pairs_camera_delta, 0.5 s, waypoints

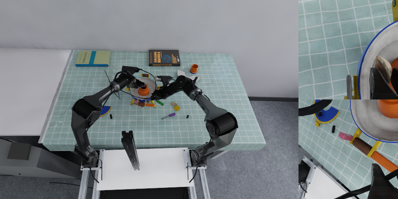R 29 -9 895, -61 32 72, 74 -9 67, 24. L -94 -94 1005, 7 7 100, 99 14 -8, 19. Camera 968, 2 -52 -85

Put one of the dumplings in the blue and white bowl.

R: position x=+0 y=+0 z=+0 rotation rx=+0.0 ry=+0.0 rz=-0.1 grip=+1 | L: position x=+4 y=+8 z=+16 rotation rx=+0.3 ry=+0.2 rz=+0.7 grip=-19
